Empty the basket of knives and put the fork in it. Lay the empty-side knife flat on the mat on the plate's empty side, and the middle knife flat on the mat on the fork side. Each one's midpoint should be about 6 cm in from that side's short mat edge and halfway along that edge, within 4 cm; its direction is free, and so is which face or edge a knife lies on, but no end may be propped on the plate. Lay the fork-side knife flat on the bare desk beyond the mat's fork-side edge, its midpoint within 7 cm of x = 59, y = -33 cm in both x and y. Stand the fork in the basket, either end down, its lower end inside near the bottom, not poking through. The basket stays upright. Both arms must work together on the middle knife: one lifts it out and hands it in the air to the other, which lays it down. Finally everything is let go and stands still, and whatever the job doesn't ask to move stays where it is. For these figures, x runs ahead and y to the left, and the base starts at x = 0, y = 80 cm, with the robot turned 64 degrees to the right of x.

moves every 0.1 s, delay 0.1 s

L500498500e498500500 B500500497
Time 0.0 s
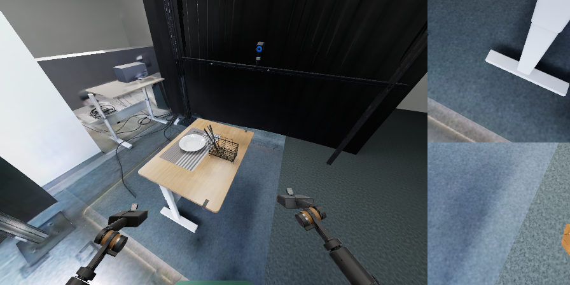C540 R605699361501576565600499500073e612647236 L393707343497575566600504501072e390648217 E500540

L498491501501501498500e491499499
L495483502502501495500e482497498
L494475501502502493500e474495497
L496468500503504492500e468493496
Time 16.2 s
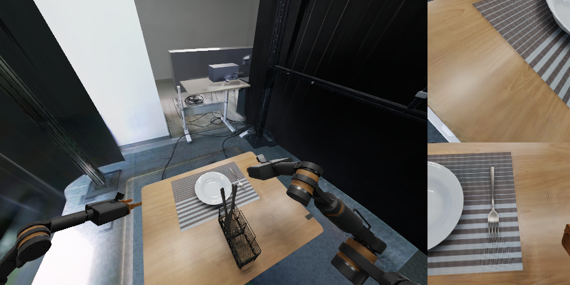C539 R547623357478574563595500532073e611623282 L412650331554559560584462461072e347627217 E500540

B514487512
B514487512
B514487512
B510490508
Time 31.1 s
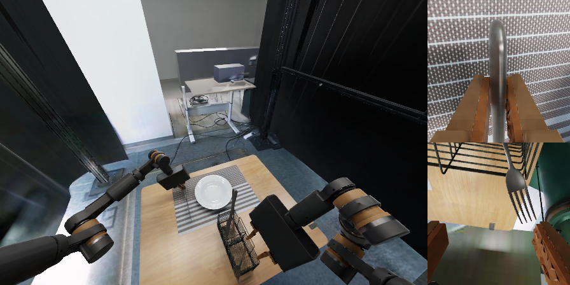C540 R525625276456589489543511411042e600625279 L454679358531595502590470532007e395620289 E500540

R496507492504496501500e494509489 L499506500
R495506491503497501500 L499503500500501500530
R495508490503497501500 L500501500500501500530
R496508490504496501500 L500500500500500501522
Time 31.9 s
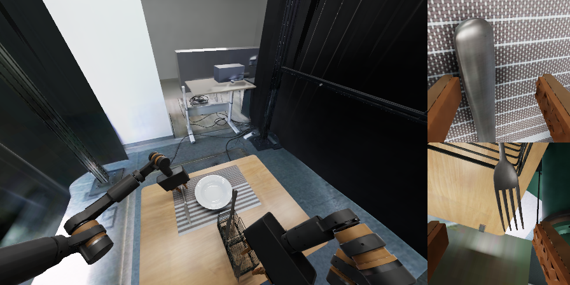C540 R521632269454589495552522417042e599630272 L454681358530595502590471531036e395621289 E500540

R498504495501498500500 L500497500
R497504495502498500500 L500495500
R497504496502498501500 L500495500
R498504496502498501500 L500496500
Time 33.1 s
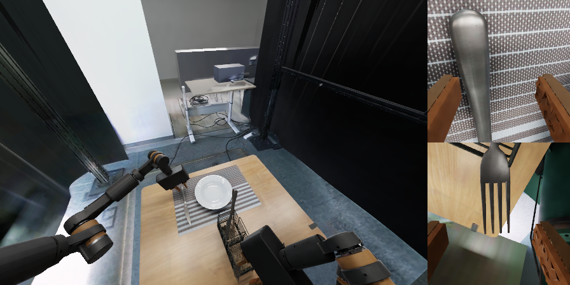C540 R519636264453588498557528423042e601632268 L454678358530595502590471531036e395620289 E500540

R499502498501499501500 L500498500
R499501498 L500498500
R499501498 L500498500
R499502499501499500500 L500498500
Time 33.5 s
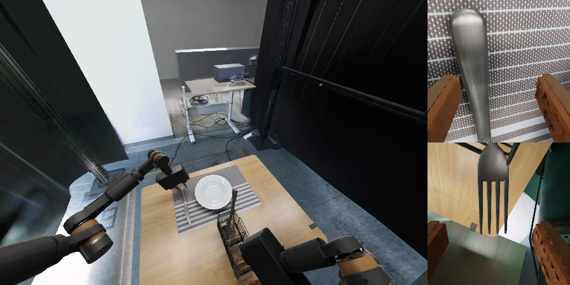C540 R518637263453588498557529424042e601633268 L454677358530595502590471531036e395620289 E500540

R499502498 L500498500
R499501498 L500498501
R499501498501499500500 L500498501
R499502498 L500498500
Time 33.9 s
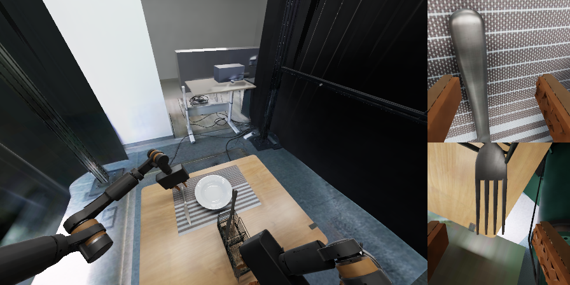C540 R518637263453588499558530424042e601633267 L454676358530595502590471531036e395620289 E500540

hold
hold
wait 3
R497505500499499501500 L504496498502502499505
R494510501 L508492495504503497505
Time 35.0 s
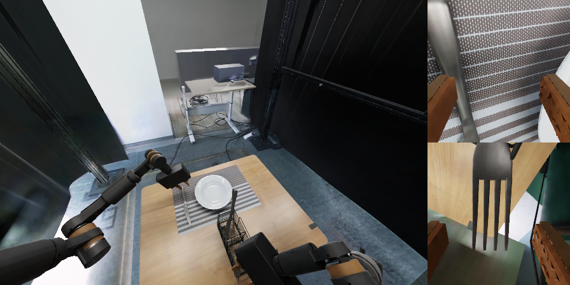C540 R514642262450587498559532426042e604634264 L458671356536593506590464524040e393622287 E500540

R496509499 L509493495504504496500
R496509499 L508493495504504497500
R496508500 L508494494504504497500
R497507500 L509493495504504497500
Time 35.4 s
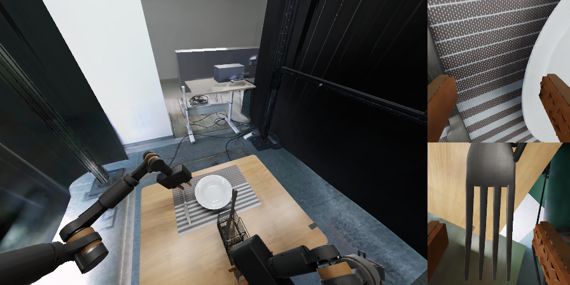C540 R512645262450587498559531425042e605635262 L462668354541591510589458516040e392625285 E500540

R498504500499500500460 L509493494504504497500
R499501500499500500460 L510492495504505496500
R500500500500500500468 L510493494504505496500
R500500500500500500479 L508494495504504497500
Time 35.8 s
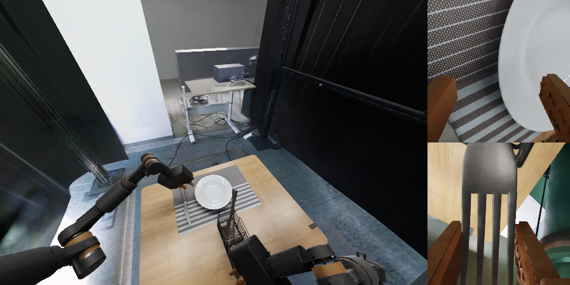C540 R512647262451587497559531425022e605636261 L466664352546588513588453507040e391626282 E500540

R500500500500500500479 L508494495503504497500
R500500500500500500479 L509493495504504497500
R500498499 L509492495504504497500
R499497498 L509493494504504497500
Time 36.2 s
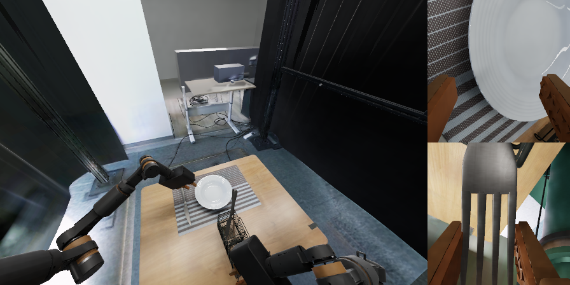C540 R512647262451587497559531425022e605636261 L470661350551584515585448499040e391628280 E500540

R499497498 L510492495504504497500
R499496498 L509493495503504497500
R499496498 L508493496504504497500
R499496499 L509494495504504497500
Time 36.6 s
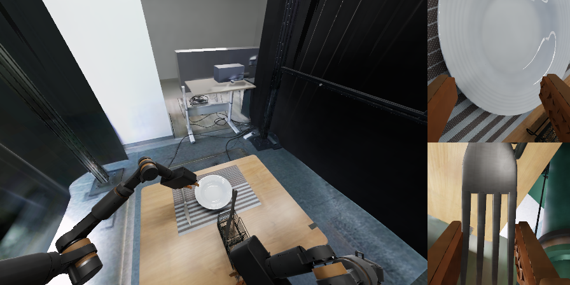C540 R512646262451587497559531425022e604636262 L474657348557581517582444489040e390629279 E500540

R499496500 L509493494504504496500
R499496501499501501490 L509492494504505496500
R500496502 L510492494504505497500
R500496501498501500490 L509493495504504497500
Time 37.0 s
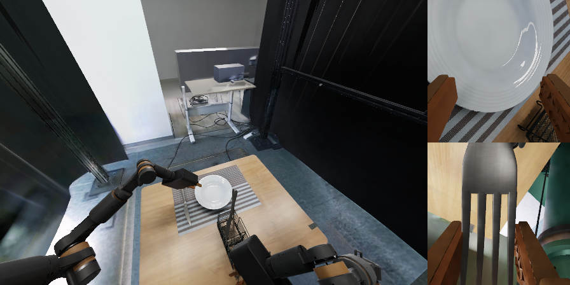C540 R511645262451587497558530425022e603635262 L477654346562577517579441481040e390631277 E500540

R499496502497501501490 L508493495504504497500
R499496503497502502490 L509493495504504497500
R500496503497502501490 L510492495504504497500
R500497502497501501490 L508493495504504497500
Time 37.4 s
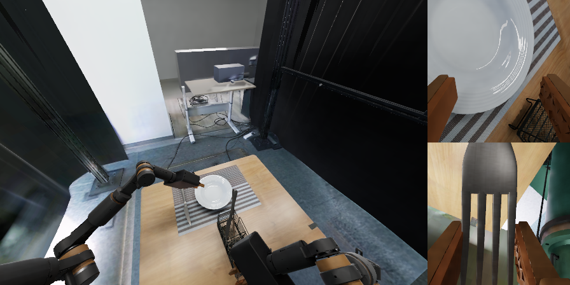C540 R511642262449586493557528422022e603635263 L482650344567572518574439472040e390632276 E500540

R499497503497502502490 L508494495504504497500
R500497503497502502490 L509493494504504497500
R500497503497502501490 L510492494504504496500
R500497503 L509493495503504496500
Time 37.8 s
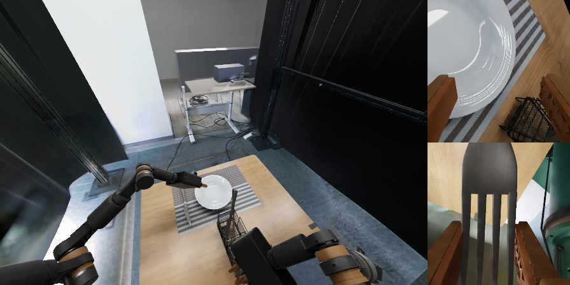C540 R511641263446584491554526420022e603635262 L485647342571568518569437464040e390632275 E500540

R499497503498501501490 L508494495503504497500
R499497504497502502490 L509492495504504497500
R500497504497502502490 L510492494505505497500
R500498503498501501490 L509493495504504497500
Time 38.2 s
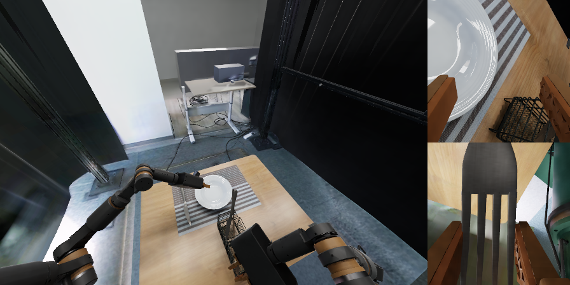C540 R510639265445583489552524418022e603635262 L489644339576563517563436456040e390633274 E500540

R500498503498501501490 L509493495503503497500
R500497503497502501490 L509492495504504497500
R500496504497502501490 L510492494504505496500
R499497503497501501490 L509493495504504497500
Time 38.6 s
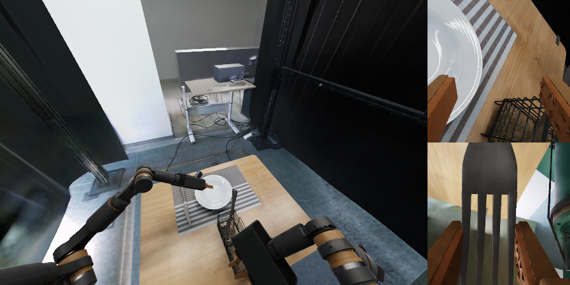C540 R511638266443581487550522416022e604635262 L493641337579558516557436449040e390633273 E500540

R499498503497501502490 L508493495504504497500
R500497504497502502490 L509492495504504496500
R500497504497502501490 L509492495504504497500
R500498503 L509493495504504497500
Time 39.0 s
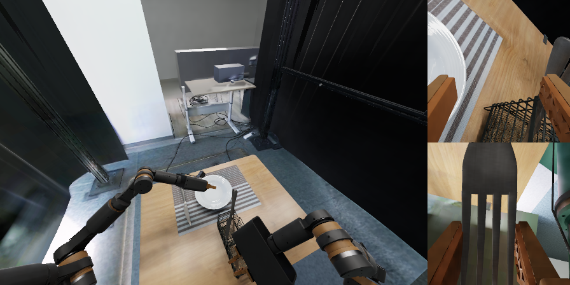C540 R516639270441579484549519415022e610637267 L501640337583553516552437442040e396636272 E500540

R500498503498501501490 L508493495504504497500
R500497503497502501490 L508493495503504497500
R500498502 L505496498502502498500
R499498502498501501490 L504496498502502499500
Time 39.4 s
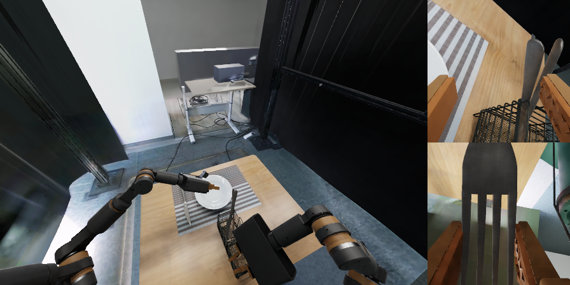C540 R516638271440578482547517413022e611638266 L505637335586549514546438436040e397636273 E500540

R499497503497502502490 L506494496503503498500
R500497504 L506494497503503498500
R500495506495502502490 L506494496503503497500
R499492508492504504490 L508492495504504497500
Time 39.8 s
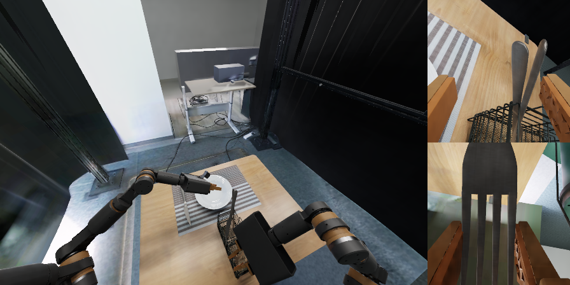C540 R516637272438576480545514412022e611638266 L507635334588546512541439432040e397636273 E500540

R499491511492505504490 L509492495504504497500
R499491510492504504490 L509491495504504496500
R499491510492504504490 L508492495504504497500
R499491510492505504490 L508492495504504497500
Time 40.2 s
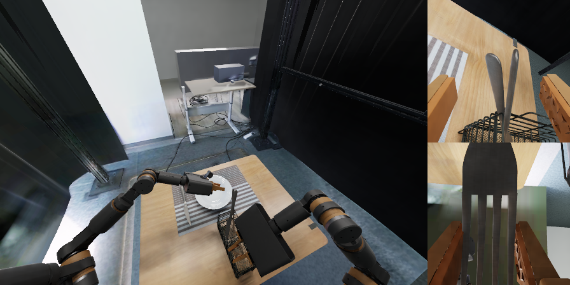C540 R516633276432569475539505408022e611638266 L511631331591540510533442426040e398636273 E500540

R500495506495503502490 L505495497502503498500
hold
hold
hold
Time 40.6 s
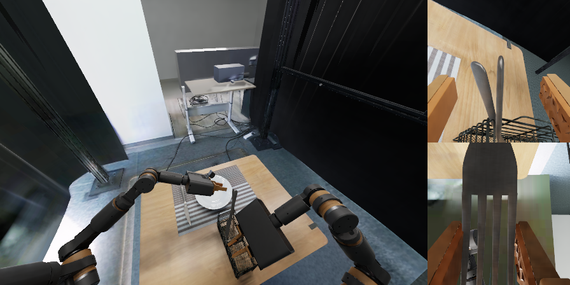C540 R515631278430566473536500407022e611638266 L513629330592538508530443423040e398635274 E500540

hold
R500506500
R500511499
R500511498
R500509499
R500508499500499500490
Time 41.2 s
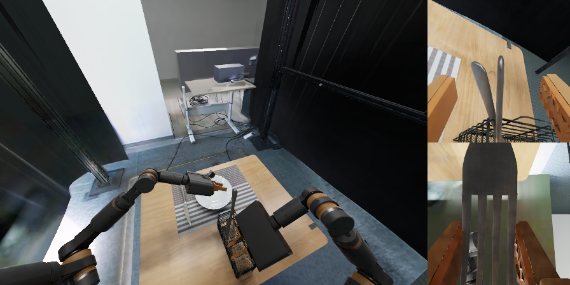C540 R509633275429565475534500406022e606637259 L508627328592538506528443423040e393633274 E500540

R500508499
R500504499500499500515
R500501500500500500515
R500500500500500500511
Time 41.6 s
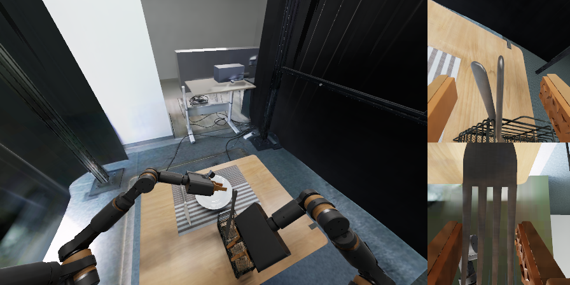C540 R509635275429565474534500406035e607638257 L508627328592538506528443423040e393633274 E500540

hold
hold
hold
hold
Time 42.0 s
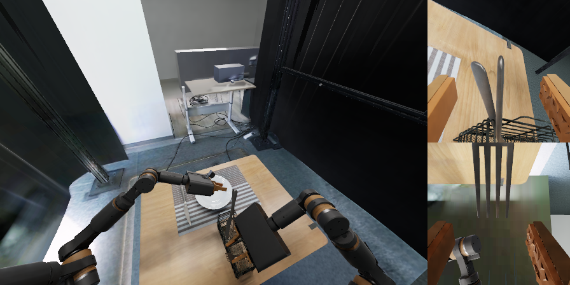C540 R509635275429565474534500406036e607638258 L508627328592538506528443423040e393633274 E500540

R504497502502500500500
R509493504503499500500
R510491504503499499500
R509491504503500499500
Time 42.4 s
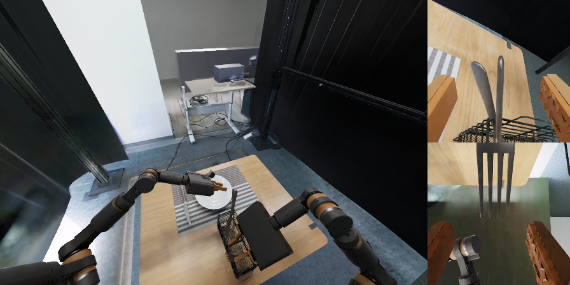C540 R511634276430567475535502406036e608637259 L508627328592538506528443423040e393633274 E500540

R509491504503500500500
R507493503503499500500
R507495504508498499500
R508495507513498499500
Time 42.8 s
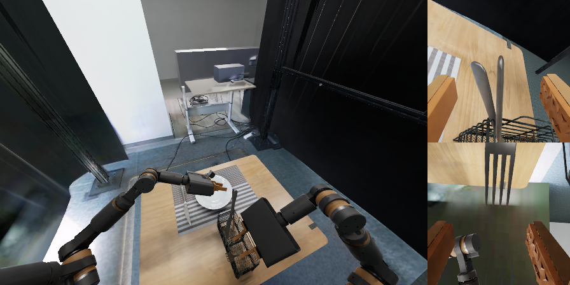C540 R515630278430568478536507407036e610635262 L508627328592538506528443423040e393633274 E500540

R508497509514497499500
R507500510515497498500
R506502511514498498500
R506503511513498498500
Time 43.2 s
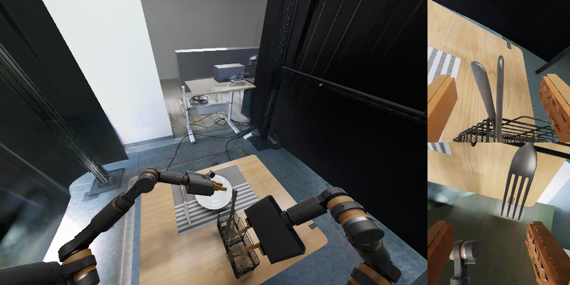C540 R519630283433574493541528413036e613633264 L508627328592538506528443423040e393633274 E500540

R505503511513497498500
R505503511512497499500
R505504511512498499500
R505504511513498498500
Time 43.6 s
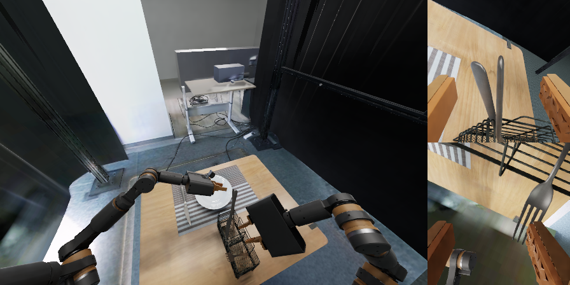C540 R521631288435576504544542421036e616633264 L508627328592538506528443423040e393633274 E500540

R505504510512497498500
R505504511512497499500
R505504511512498498500
R505504510512498498500
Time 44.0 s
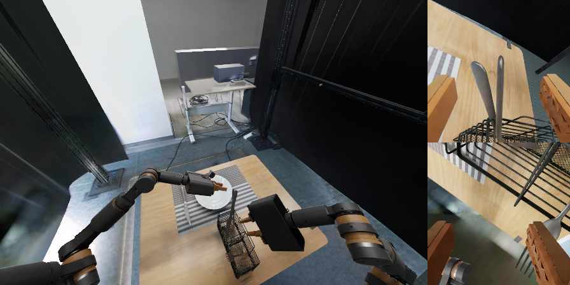C540 R523632293436575516548556432036e620632261 L508627328592538506528443423040e393633274 E500540

R505504510512497499500
R506505510512497498500
R505504511512498498500
R505504510512498499500
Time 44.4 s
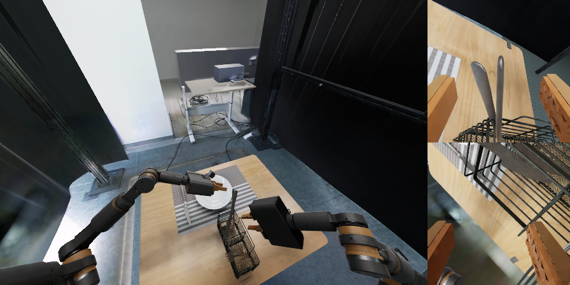C540 R525634298437572528552566446036e625632258 L508627328592538506528443423040e393633274 E500540

R505504510512497498500
R505505510512497498500
R505504511513498499500
R506505510512498498500
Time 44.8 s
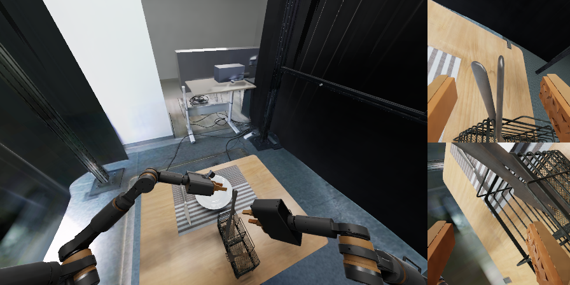C540 R527634303437567540555575463036e631632252 L508627328592538506528443423040e393633274 E500540

R505505510511498498500
R505505510512498498500
R506504510513497498500
R506504510512497498500
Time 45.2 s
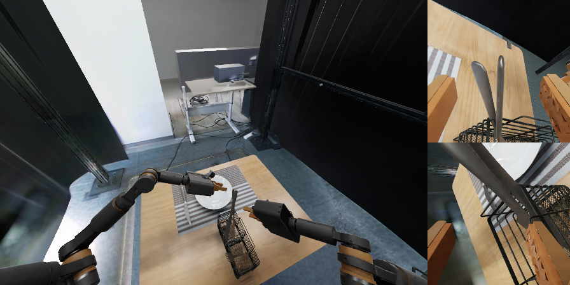C540 R529635307436559550558579481036e636632246 L508627328592538506528443423040e393633274 E500540

R506504511512498498500
R505502511513498498500
R504502506507499499500
R503501504506499499500
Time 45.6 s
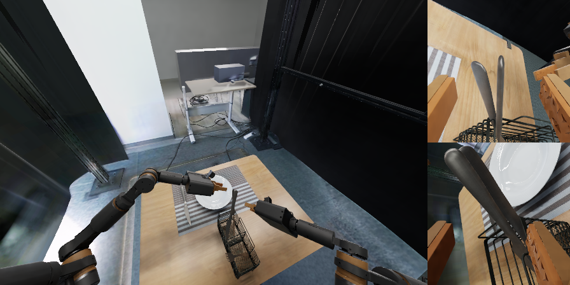C540 R531635312436550558560580498036e641631239 L508627328592538506528443423040e393633274 E500540

R503497508510498499500
R504499507509498499500
R504498507510498498500
R504495509513498498500
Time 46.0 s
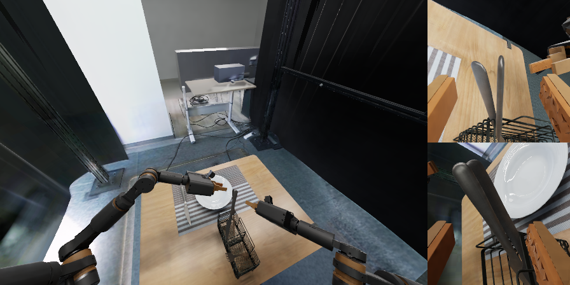C540 R532634315435543562561578510036e644630236 L508627328592538506528443423040e393633274 E500540

R505493510513498498500
R505493509513497498500
R505492509513497498500
R505493509512498498500
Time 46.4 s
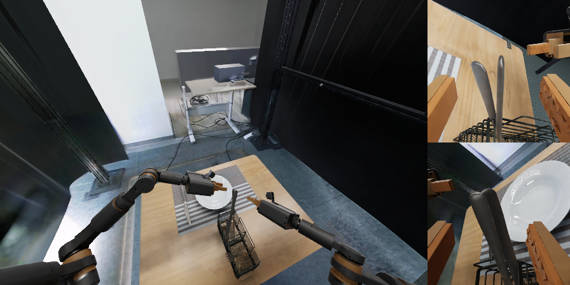C540 R533631319433531567562573529036e646629232 L508627328592538506528443423040e393633274 E500540

R503496505507499499500
hold
hold
hold
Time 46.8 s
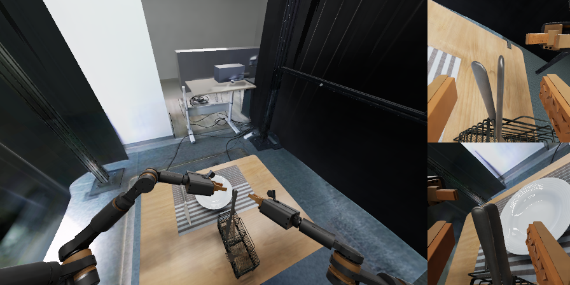C540 R534629321432526569563569536036e647629230 L508627328592538506528443423040e393633274 E500540

L506500501500500500484
L512500502501500500484
L514499502502500501492
L514499501
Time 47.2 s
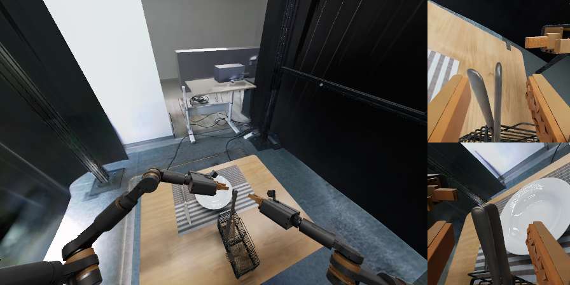C540 R534629321432526569563569536036e647629230 L511627328592538506528444422026e395633275 E500540

L514499501501500500500
L512499501
L512501501
L512503501
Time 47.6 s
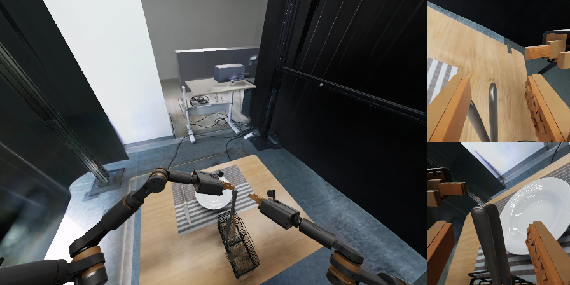C540 R534629321432526569563569536036e647629230 L517627329592539506528445421026e400632276 E500540

L512504501
L512504500
L510506497501500500500
L507508495
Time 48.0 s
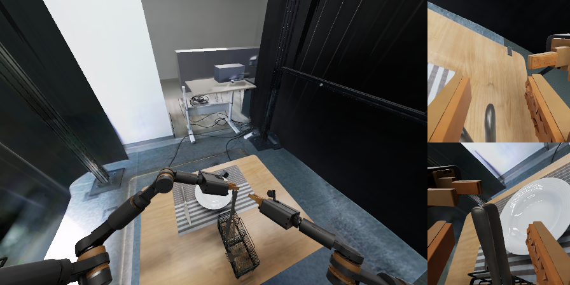C540 R534629321432526569563569536036e647629230 L522629329592538507528446421026e403632275 E500540

L503509492502501500500
L500509490
L499509490501500501500
L499508491502500501500
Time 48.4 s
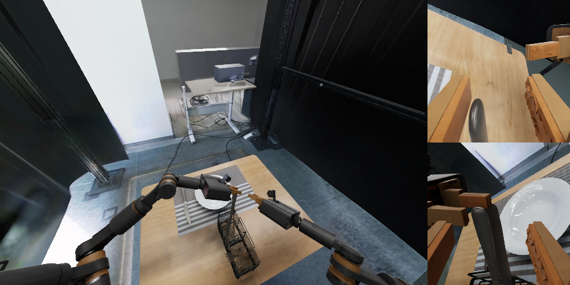C540 R534629321432526569563569536036e647629230 L524632326592538507528448419026e404634273 E500540

L499506492
L499506494501501500500
L499503497501501500475e504504492
L500501499500500500475e505503494
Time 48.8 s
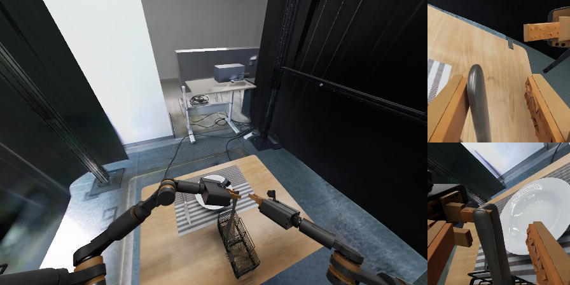C540 R534629321432526569563569536036e647629230 L523635323592539507527450418021e403635270 E500540

L501499500500500499485
hold
hold
hold
